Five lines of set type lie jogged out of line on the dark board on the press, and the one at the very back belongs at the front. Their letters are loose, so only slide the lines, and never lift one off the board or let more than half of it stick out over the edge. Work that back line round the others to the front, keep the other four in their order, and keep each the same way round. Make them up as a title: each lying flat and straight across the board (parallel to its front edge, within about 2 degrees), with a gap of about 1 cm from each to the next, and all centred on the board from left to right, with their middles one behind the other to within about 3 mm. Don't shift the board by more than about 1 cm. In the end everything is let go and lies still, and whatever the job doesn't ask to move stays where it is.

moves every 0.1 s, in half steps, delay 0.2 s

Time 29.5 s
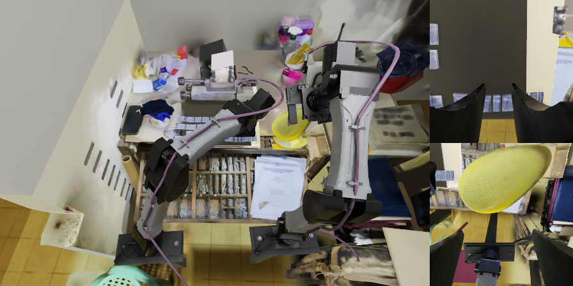C559 R565642352497588547600500506087 L522683370500581558600499501033

L512560449475510505500
L512560451475510505500
L512560451475510505500
L512560451475510505500
L501564480477506507500
L489566509480502512500
L494534517489502509500
L501504524498502504500
L499484522
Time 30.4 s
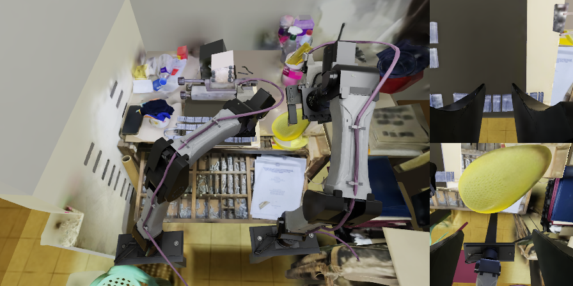C559 R565642352497588547600500506087 L522683369500582557600500500033

L498466520
L451462524512508501512
L405470530524514499512
L352482526526520503519
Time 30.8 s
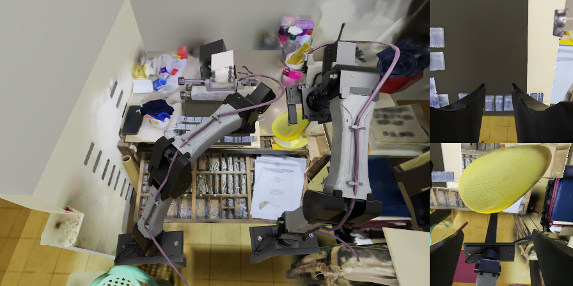C559 R565642352497588547600500506087 L521680372500582557600500500036

L334476524528524505513
L338482520527530507520
L347498517525536509513
L355508516523538509520
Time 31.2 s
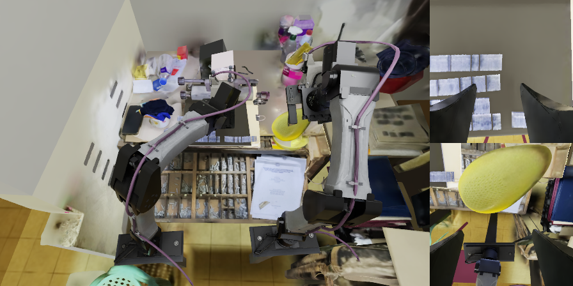C559 R565642352497588547600500506087 L499677379505570571600496497059

L359512515523540507513
L408540507511536507507
L458568499497532508500
L501574490489526507500
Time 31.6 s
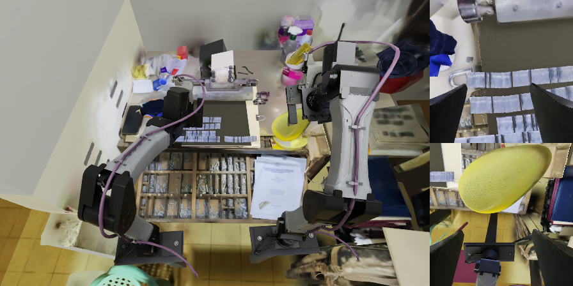C559 R565642352497588547600500506087 L470677384509557581599499489082

L509566489489520505500
L504566482485514506500
L499578474479510507500
L496588467475508509500
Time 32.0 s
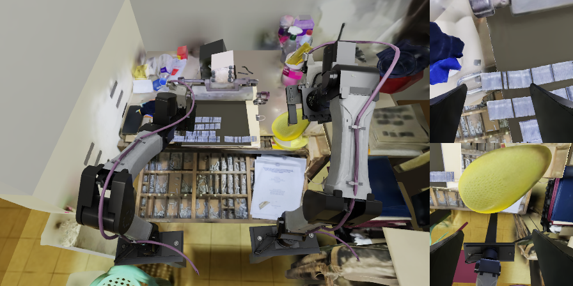C559 R565642352497588547600500506087 L467681385515556582598501481082

L493600461470508510500
L493600461468508510500
L493598461470508510500
L495596463470508510500
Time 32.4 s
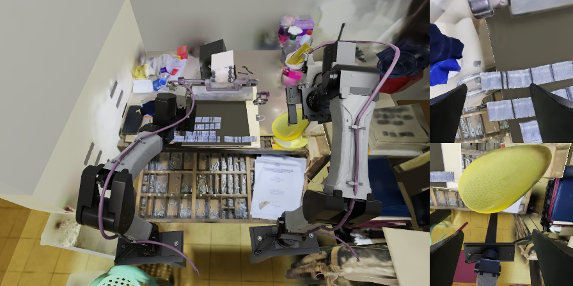C559 R565642352497588547600500506087 L467681385516555582598501480082

L495596463470508510500
L495596463470508510500
L495596463470508510500
L495596463470508510500
L495596463470508510500
L508586467473510509500
L524576473475514505500
L522562483481512504500
L525546491486510502500
L533542490484512500500
L541538491484512500500
L537546491488508500500
L531556492490504503500
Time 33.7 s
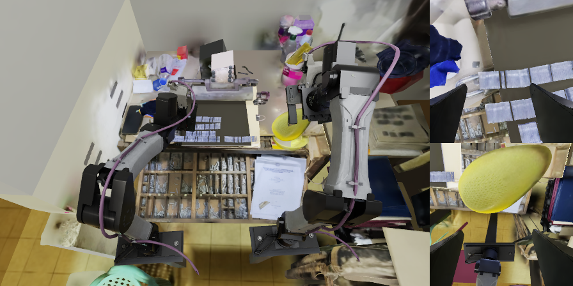C559 R565642352497588547600500506087 L468682386516555582598501480082

L530556500496500501500
L532556506500498500500
L531558510502496500500
L531560508502496500500
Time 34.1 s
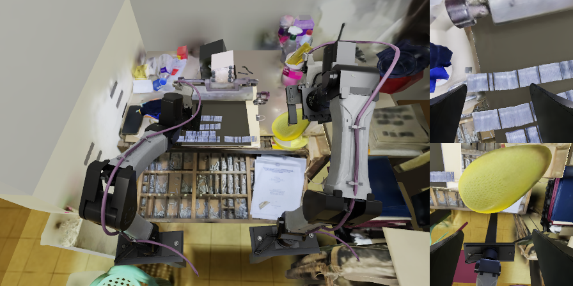C559 R565642352497588547600500506087 L473682387518552584598501478082

L529550510500498502500
L525540509496498501500
L527542511492500503500
L532542516490500503500
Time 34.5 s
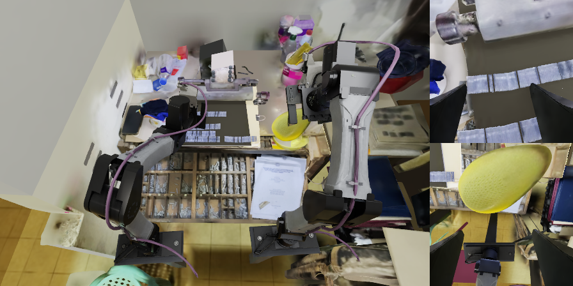C559 R565642352497588547600500506087 L477682391517543589598501481082

L540544521489502505500
L542544521489502505500
L537554513485504504500
L532564504481504506500
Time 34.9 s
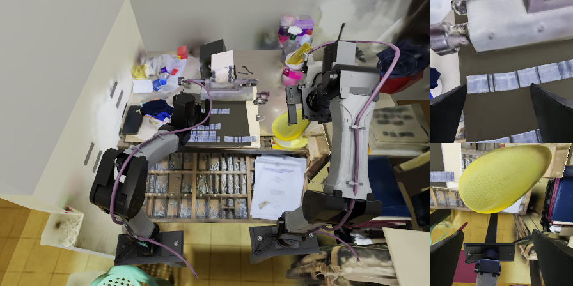C559 R565642352497588547600500506087 L481682395515542590599501483082

L529576494479506507500
L528588485477508509500
L524588483477510509500
L520588482477510507500
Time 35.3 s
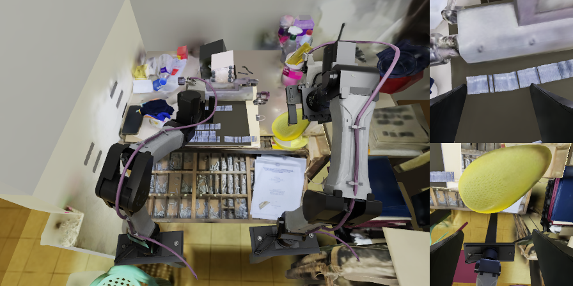C559 R565642352497588547600500506087 L483682398514542590599501484082

L521588480477510507500
L521588480477510507500
L521588480477510507500
L521588480477510509500
L521586480477510509500
L521588480477510507500
L535590476475514507500
L550594472473518507500
L560594471473520507500
L564592472475520505500
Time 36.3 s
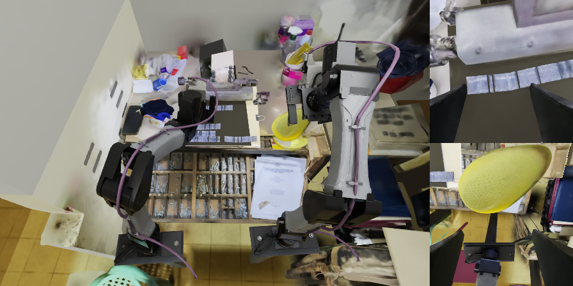C559 R565642352497588547600500506087 L484682398513542590599501485082

L558592471475520505500
L548592470473518505500
L542592469473518505500
L542592471473518505500
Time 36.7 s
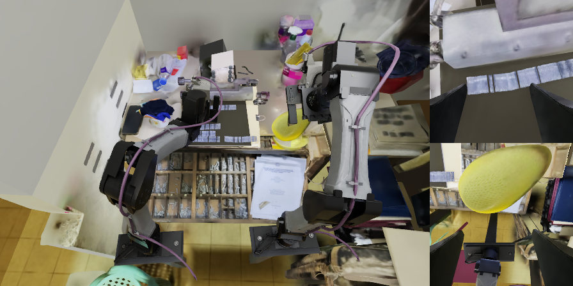C559 R565642352497588547600500506087 L487682398514542590599502484082

L540592471475518505500
L540590471475518505500
L540592469473518505500
L538594469473518507500
L540592471475518505500
L542592469475518505500
L542592469473520505500
L542594467473520507500
L542592469473520505500
L542592469475520505500
L542592469475520505500
L542594469473520505500
L542596467473520507500
L542594469473520507500
L542592469473520505500
L544592469475520505500
L546592468475520505500
L546594468473520505500
L544596467473520507500
L544594467473520505500
L544592467473520505500
L544592467473520505500
L544592467473520505500
L544592469473520505500
L544592467473520505500
L502592464474510511500
L463594461474502515500
L468562470483502510500
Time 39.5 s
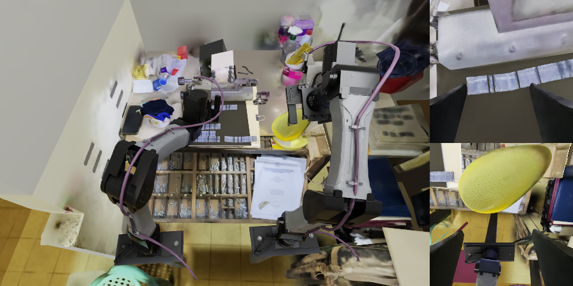C559 R565642352497588547600500506087 L488682399514542590599501484082

L478532479489504507500
L491502493498504504500
L498476502502502502500
L496458500
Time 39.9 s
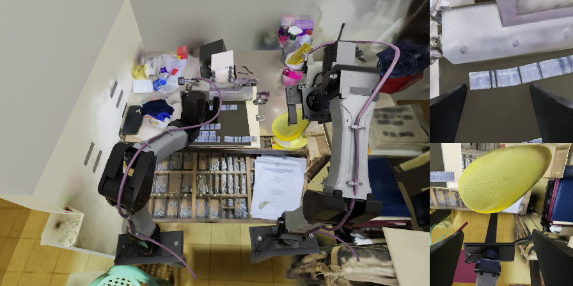C559 R565642352497588547600500506087 L487682397515542590599500484082

L496440500
L466452464496504503500
L439466428490506503500
L416476397484508502500
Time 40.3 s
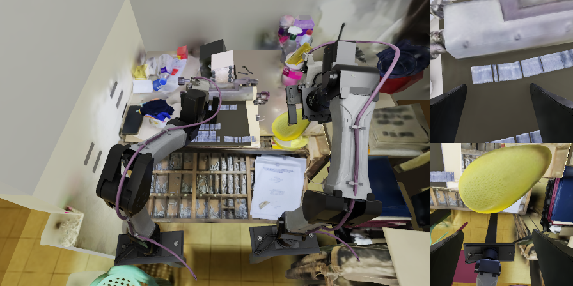C559 R565642352497588547600500506087 L486681395514547587599501484082

L414490382478512501500
L446516415486512500500
L476532451496512498500
L499550478494512499500
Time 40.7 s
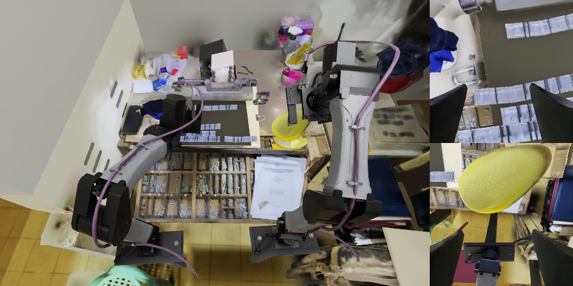C559 R565642352497588547600500506087 L470677378511555582599502485082

L503552488490510503500
L503540494492508503500
L501552490487508504500
L498564484483506506500
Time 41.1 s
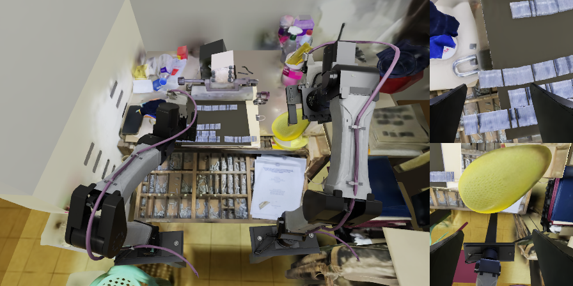C559 R565642352497588547600500506087 L468681375514556582599501483082

L495574477479506509500
L491586473474506511500
L488596466472506513500
L488594466472506513500
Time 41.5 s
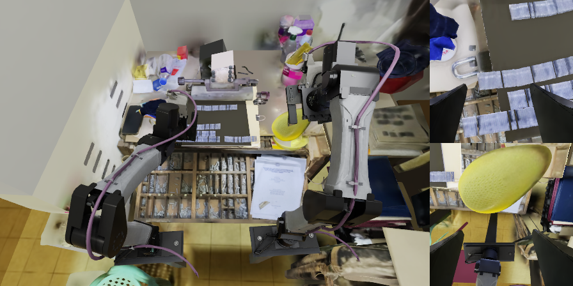C559 R565642352497588547600500506087 L469681375514555582598500482082

L490594467472506513500
L490594467470506512500
L490594467470506512500
L490592467472506513500
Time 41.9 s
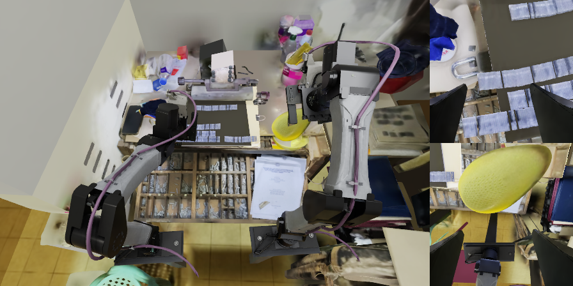C559 R565642352497588547600500506087 L469681375515555582598500482082

L490590468472506513500
L490592467470506512500
L490592467472506513500
L492590469472506513500
L492592467472506513500
L499580478474508511500
L506566487479508507500
L511550495485508506500
L516534504489508505500
L519536510489510505500
L524530515490510503500
L526538505489510505500
L527544497487510504500
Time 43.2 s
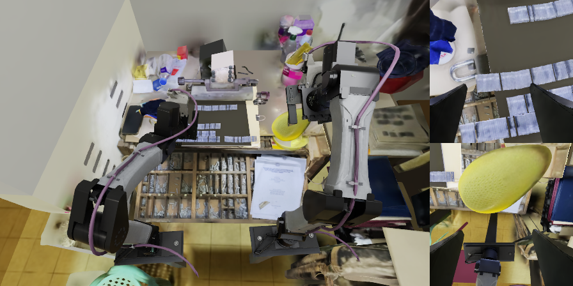C559 R565642352497588547600500506087 L470682377515555582598500482082

L530548500494508503500
L536550504500504502500
L539552507504502500500
L534554504504500502500
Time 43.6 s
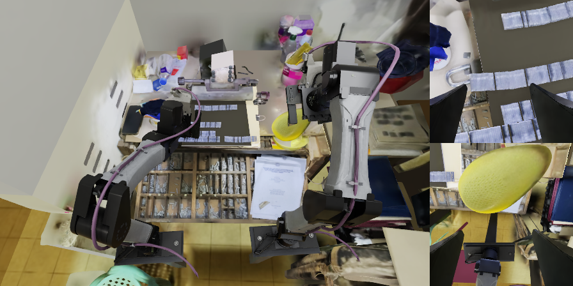C559 R565642352497588547600500506087 L473682379517553583598500480082

L532548506502500502500
L529540508500500502500
L529538508
L531536512492502503500
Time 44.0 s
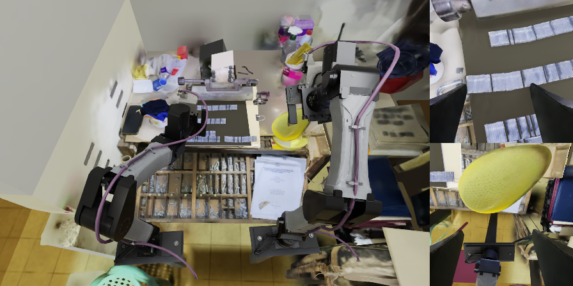C559 R565642352497588547600500506087 L478682383517543588598500480082

L538536515490502503500
L542538517490502503500
L539546509485504504500
L536556502483506506500
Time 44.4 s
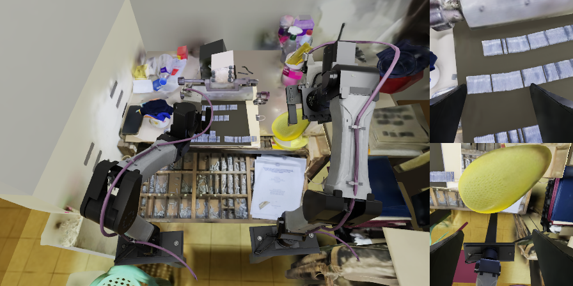C559 R565642352497588547600500506087 L481682386516542589598501482082

L533568492481508506500
L532580486477510507500
L527580481477512507500
L525578481477512507500
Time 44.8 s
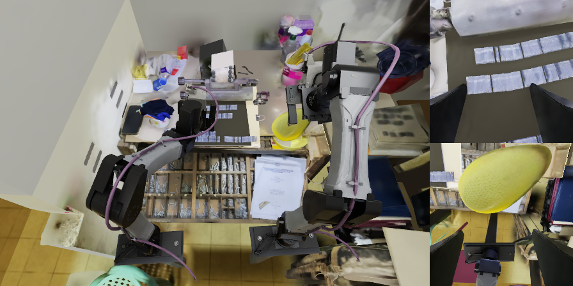C559 R565642352497588547600500506087 L485682388515542590599501483082

L521578478477512507500
L521578478479512507500
L523578479479512507500
L521578478477512507500
L521578478477512507500
L521578478479512507500
L533580476477514507500
L546584473475518507500
L554584474475518507500
L558582475477518507500
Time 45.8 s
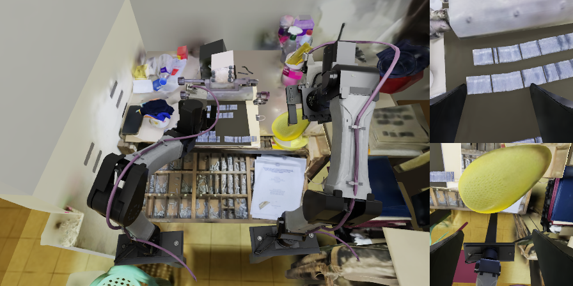C559 R565642352497588547600500506087 L485682389515542590599501484082

L550582474477518505500
L540582473477518505500
L534584472475518507500
L534584472475518507500
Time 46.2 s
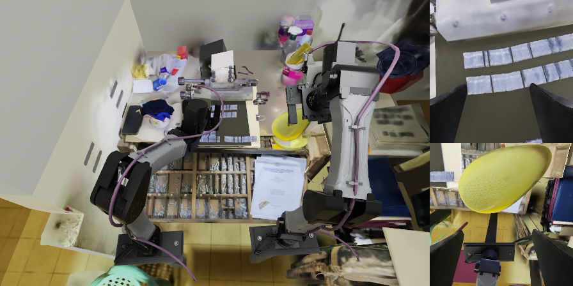C559 R565642352497588547600500506087 L488682389515542590599501483082

L534584472475518507500
L536582472475518505500
L536582472477518505500
L534580472477518505500
L534584472475518507500
L536584470475518507500
L538584470475518507500
L538582472475518507500
L538582472475518507500
L536582470477518505500
L534582470477518505500
L534584470475518507500
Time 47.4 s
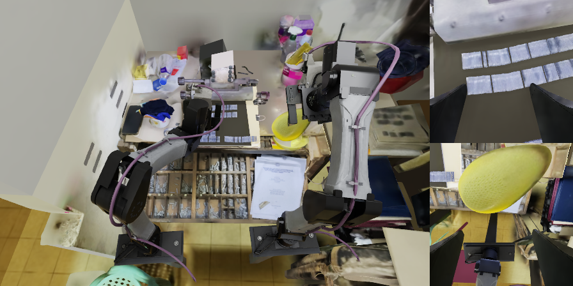C559 R565642352497588547600500506087 L489682389515542590599501483082

L534586468475518507500
L534584470475518507500
L534584470475518507500
L500584466476510511500
L464582463478502515500
L469554470485502510500
L480524479491504505500
L493496495498504504500
L500472502502504502500
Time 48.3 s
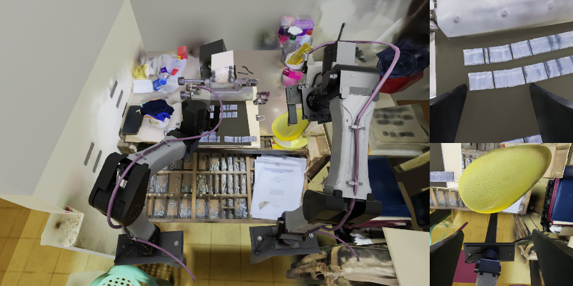C559 R565642352497588547600500506087 L488682388516542590599500483082

L500454502
L500438504
L479450475496492498486
L458466446489482493486
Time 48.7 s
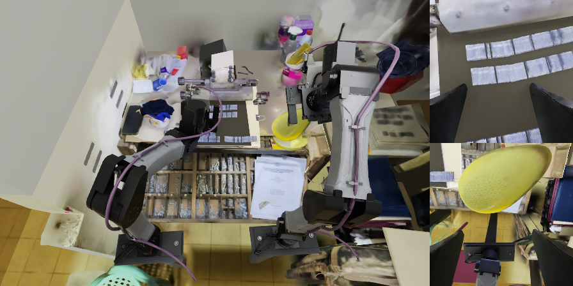C559 R565642352497588547600500506087 L487681386515545588598501483082

L443474426481472488479
L434486417478464483486
L449512439486474486492
L466530464497484490500
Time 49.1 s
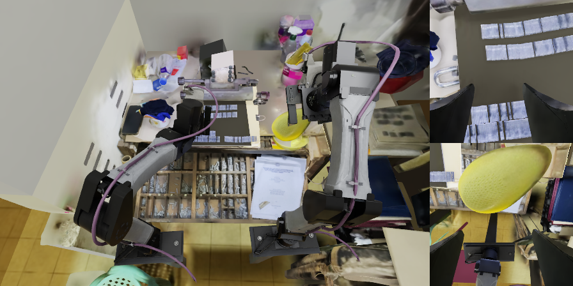C559 R565642352497588547600500506087 L481677376509554584599499490059

L482546482497492496500
L489546491492496499500
L492536497494498501500
L493542495492498503500
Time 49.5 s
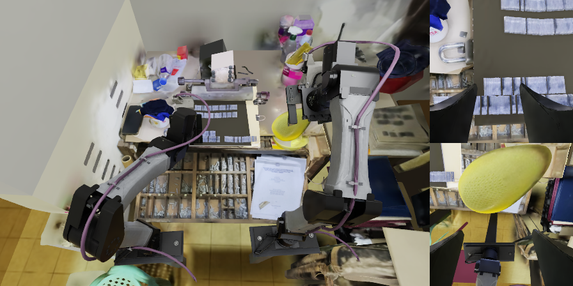C559 R565642352497588547600500506087 L476681370505557582600494498055

L491552489485500506500
L490564483481500508500
L487574476477502509500
L485584472474502513500
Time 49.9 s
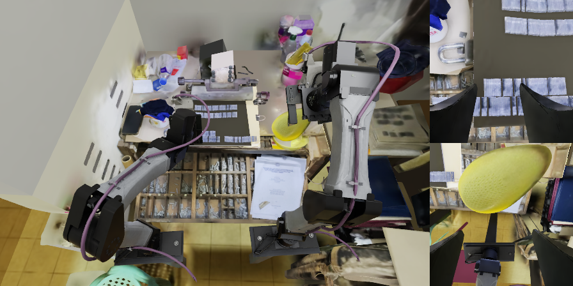C559 R565642352497588547600500506087 L476681370505556583600494498055

L485584472474502513500
L485582472474502513500
L485582472474502513500
L485582472474502513500
L485582472474502511500
L487582472474502511500
L485582472474502513500
L485582472474502513500
L501574474477504509500
L515566476477506507500
L518552482481500504500
L526536489488498502500
L531532492490492503500
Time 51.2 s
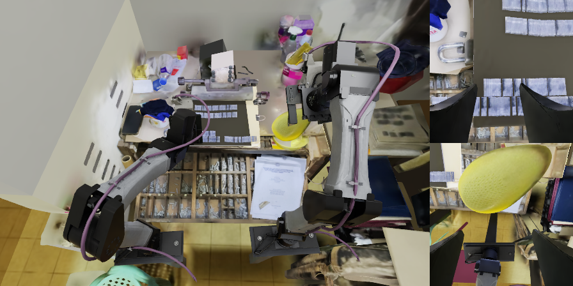C559 R565642352497588547600500506087 L476681370505556583600493499055

L537528493490486503500
L543532493490486501500
L547532496490488501500
L545540492488496500500
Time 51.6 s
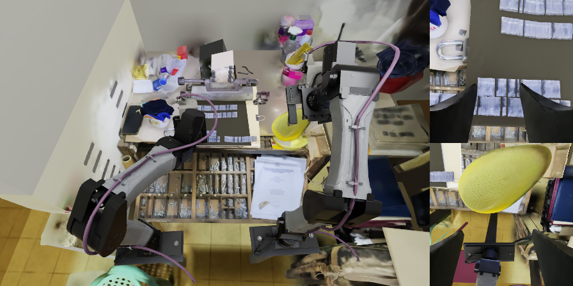C559 R565642352497588547600500506087 L479681370498556583600494507055

L544546487484502500500
L543556481480510499500
L545564475476514499500
L541564475476516499500
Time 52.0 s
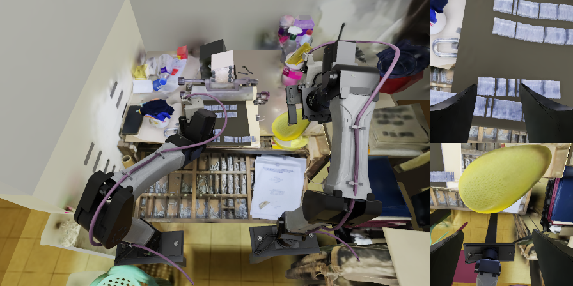C559 R565642352497588547600500506087 L483681370492556583599495513055

L537564474478516499500
L535564474478516499500
L535564474478516499500
L535564474478516499500
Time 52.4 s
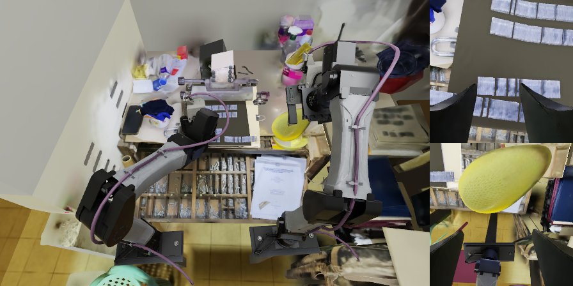C559 R565642352497588547600500506087 L484681371492556583599494514055

L535564474478516499500
L535564474478516499500
L535564474478516499500
L501560476479512505500
L469558476481506510500
L473522491491504505500
L480486501500500502500
L487462504502500502500
L491438505
L494450503503520504500
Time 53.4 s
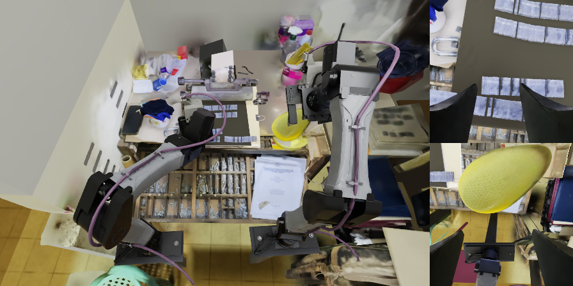C559 R565642352497588547600500506087 L482681370493556582599494513055

L498466500505538507500
L501484492503554510500
L504508482498564518500
L510538481494550515500
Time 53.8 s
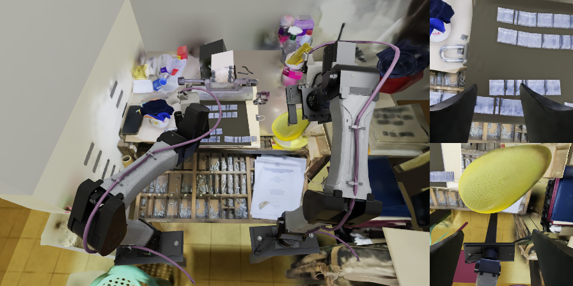C559 R565642352497588547600500506087 L480675370498555584600495506055

L516558482495536511500
L516564484491522509500
L510558487489514507500
L503554488487510508500
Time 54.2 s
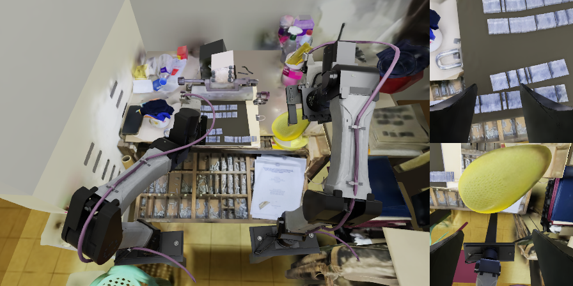C559 R565642352497588547600500506087 L480679368511556582599500486055

L498566482483508510500
L495578473478508513500
L492592467472508515500
L490590467472508515500
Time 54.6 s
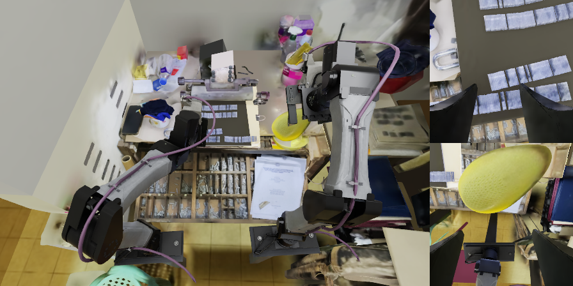C559 R565642352497588547600500506087 L480681368512555583599501485055

L492588469474508515500
L492588469474508515500
L492590467474508515500
L490590468474508515500
L490588468472508515500
L490590467472508517500
L494586469474508515500
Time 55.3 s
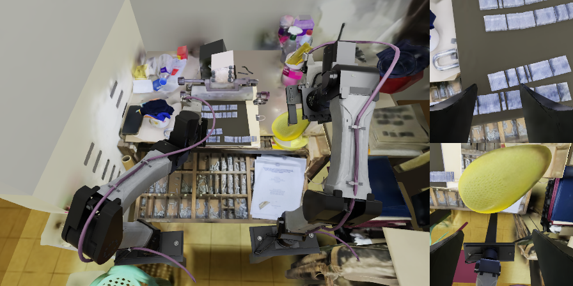C559 R565642352497588547600500506087 L480681368512555583599501485055

L494586469474508515500
L499572480478510511500
L505560489481510510500
L506546497485510508500
L509530507489510505500
L514532514489512505500
L520530519491516505500
L529532510491516505500
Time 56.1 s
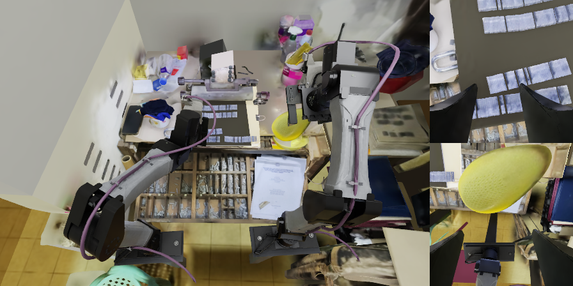C559 R565642352497588547600500506087 L481681369513555583599501484055

L535532496489514505500
L527540497495510505500
L520548501501508508500
L517548506509506507500
